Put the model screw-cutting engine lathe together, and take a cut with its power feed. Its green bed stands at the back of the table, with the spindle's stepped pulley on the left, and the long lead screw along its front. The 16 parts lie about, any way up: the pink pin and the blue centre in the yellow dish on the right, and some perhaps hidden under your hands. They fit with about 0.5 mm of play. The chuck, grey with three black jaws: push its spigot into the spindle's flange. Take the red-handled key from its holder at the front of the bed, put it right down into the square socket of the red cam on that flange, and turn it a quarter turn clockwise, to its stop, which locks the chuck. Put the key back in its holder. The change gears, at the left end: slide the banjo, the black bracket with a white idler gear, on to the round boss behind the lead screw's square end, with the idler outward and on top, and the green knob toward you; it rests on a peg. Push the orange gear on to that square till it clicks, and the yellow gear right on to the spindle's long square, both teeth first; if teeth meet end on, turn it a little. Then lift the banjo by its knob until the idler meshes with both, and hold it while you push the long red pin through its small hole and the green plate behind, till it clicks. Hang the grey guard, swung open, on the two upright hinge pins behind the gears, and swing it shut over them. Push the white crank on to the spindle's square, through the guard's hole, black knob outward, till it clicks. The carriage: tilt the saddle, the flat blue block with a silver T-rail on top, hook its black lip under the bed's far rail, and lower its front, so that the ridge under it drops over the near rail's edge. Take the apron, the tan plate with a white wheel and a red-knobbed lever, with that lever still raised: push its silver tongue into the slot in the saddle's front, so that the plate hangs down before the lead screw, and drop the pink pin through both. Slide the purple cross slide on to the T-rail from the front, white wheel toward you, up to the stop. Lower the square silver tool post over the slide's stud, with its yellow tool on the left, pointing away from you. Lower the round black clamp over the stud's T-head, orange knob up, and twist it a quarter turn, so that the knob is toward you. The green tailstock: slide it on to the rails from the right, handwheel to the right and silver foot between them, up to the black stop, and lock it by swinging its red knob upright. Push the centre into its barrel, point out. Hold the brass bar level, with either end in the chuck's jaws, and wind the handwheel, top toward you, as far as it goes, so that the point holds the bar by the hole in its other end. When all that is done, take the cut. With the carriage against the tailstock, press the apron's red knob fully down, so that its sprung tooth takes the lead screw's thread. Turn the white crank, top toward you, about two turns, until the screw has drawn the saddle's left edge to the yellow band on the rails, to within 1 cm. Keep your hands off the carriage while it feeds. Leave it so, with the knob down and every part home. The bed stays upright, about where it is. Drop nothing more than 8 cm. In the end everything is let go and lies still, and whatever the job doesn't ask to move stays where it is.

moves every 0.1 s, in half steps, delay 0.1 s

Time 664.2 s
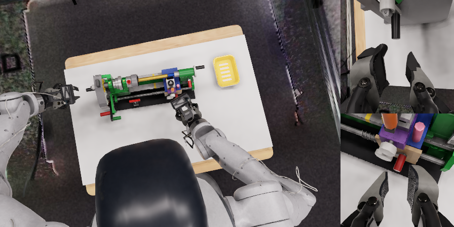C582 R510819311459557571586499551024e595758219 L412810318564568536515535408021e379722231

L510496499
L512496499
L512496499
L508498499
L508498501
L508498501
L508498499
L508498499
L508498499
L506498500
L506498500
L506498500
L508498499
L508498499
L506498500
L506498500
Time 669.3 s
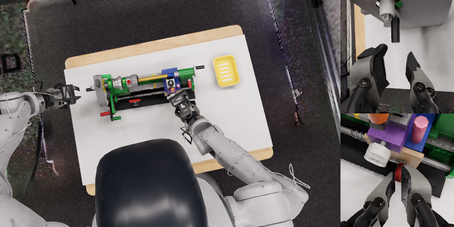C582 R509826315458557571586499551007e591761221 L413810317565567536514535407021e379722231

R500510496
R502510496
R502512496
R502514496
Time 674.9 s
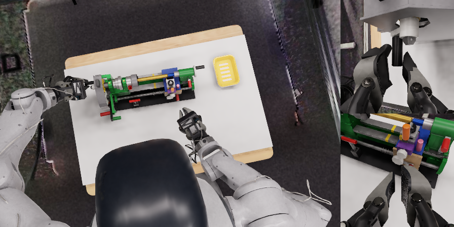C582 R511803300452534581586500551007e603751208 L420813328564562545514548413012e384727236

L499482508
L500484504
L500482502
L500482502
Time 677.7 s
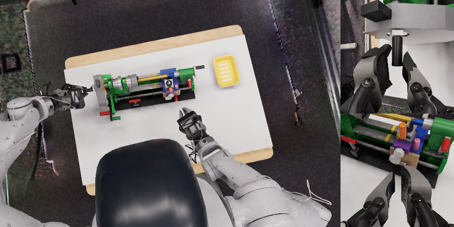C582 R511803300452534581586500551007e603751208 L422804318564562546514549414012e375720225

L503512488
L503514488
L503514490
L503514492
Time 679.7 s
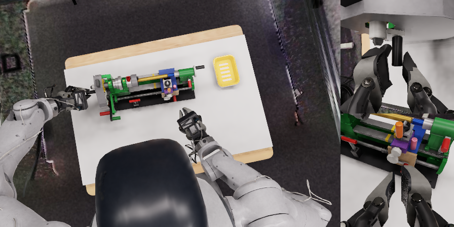C582 R511803300452534581586500551007e603751208 L421815319565561545515548414012e380726229

L499506512
L499504512
L499502512
L499502512
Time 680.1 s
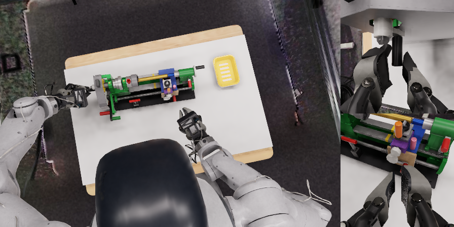C582 R511803300452534581586500551007e603751208 L421816322565561546515548414012e382727231

L499500512
L499498512
L499498512
L499496512
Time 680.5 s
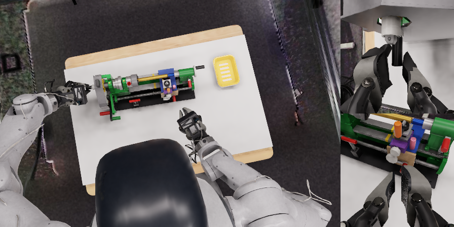C582 R511803300452534581586500551007e603751208 L421816324565561545515548414012e383728234

L499494512
L499494512
L499492512
L499490512
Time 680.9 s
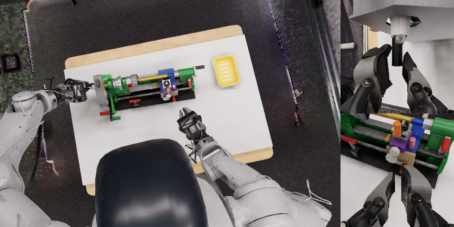C582 R511803300452534581586500551007e603751208 L420815326565561545515548414012e384728235

L499490512
L499494508
L500496504
L500496504
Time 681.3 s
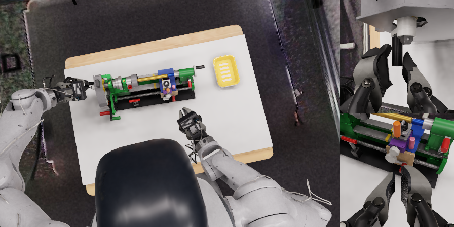C582 R511803300452534581586500551007e603751208 L420814327565562545515548413012e385727236

L500496504
L500498504
L500498504
L500498504
L500496504
L500492506
L499486508
L499484510
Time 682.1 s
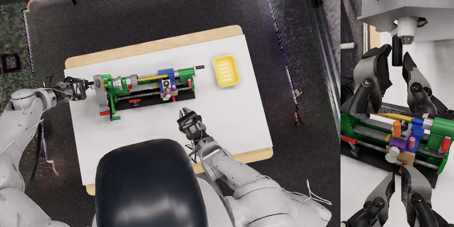C582 R511803300452534581586500551007e603751208 L420813327564562545514548413012e384727236

L499482508
L500482506
L500482506
L500482502
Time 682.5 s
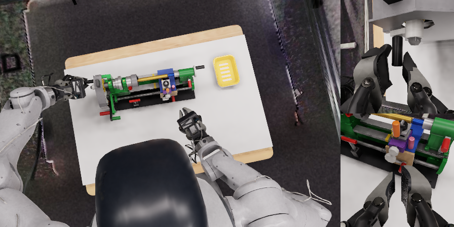C582 R511803300452534581586500551007e603751208 L420811328564562545514548414012e384726236

L500482502
L500484500
L500484498
L502484496
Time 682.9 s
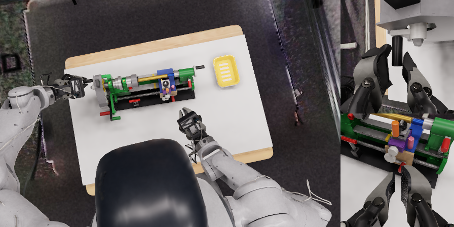C582 R511803300452534581586500551007e603751208 L420808328564562545514548414012e382724235

L502486496
L502486494
L503486492
L503488492
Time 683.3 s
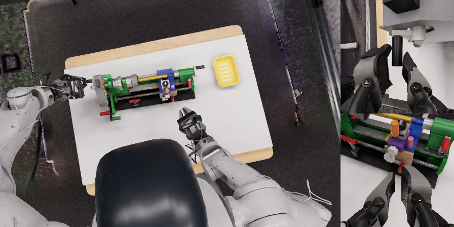C582 R511803300452534581586500551007e603751208 L420806327564562545514548414012e380723233

L503488492
L503488490
L503490490
L503492488
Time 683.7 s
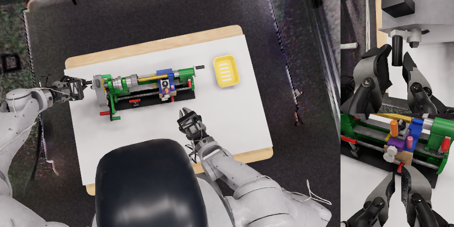C582 R511803300452534581586500551007e603751208 L421804325564562545514548414012e378722231

L503492488
L503494488
L503496488
L503498488
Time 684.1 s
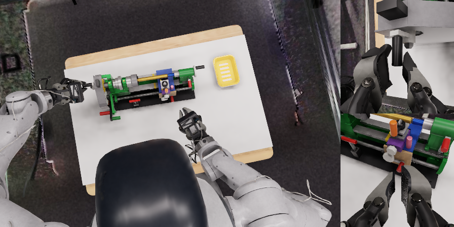C582 R511803300452534581586500551007e603751208 L421803323564562545514548414012e377721228

L503498488
L503500488
L503502486
L503502488
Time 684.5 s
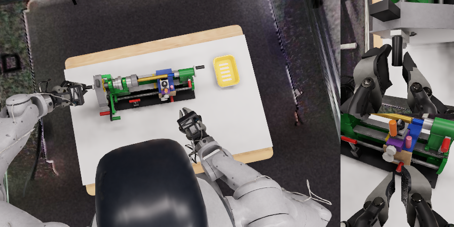C582 R511803300452534581586500551007e603751208 L421803320564562545514548414012e375720227

L503504488
L503506488
L503506488
L503508488
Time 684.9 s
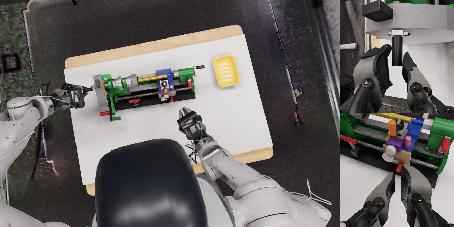C582 R511803300452534581586500551007e603751208 L421804319564562546514549414012e375720225

L503510488
L503512488
L503514490
L503514490
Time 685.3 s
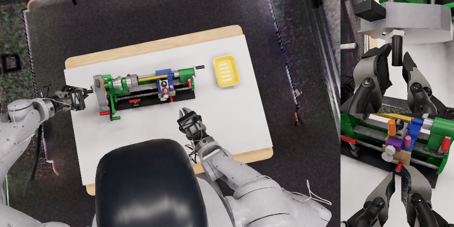C582 R511803300452534581586500551007e603751208 L422806317564561546515549414012e375721224

L503514492
L502514494
L502516496
L502514498
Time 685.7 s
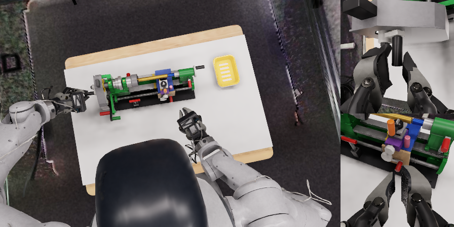C582 R511803300452534581586500551007e603751208 L422808316564562545515548414012e375721224

L502514500
L502514502
L502514502
L502512504
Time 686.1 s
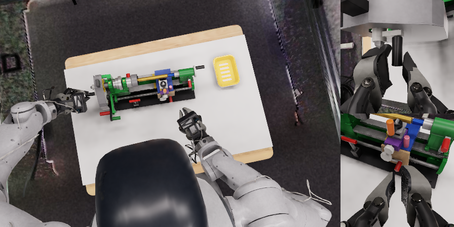C582 R511803300452534581586500551007e603751208 L422811316564562545514548414012e376723225

L500512504
L500510506
L501510508
L499512508
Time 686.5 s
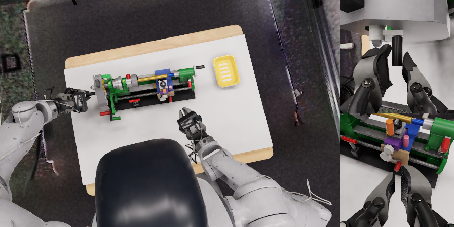C582 R511803300452534581586500551007e603751208 L422813317564562545514548414012e378724227

L499510508
L499508510
L499508512
L499506510
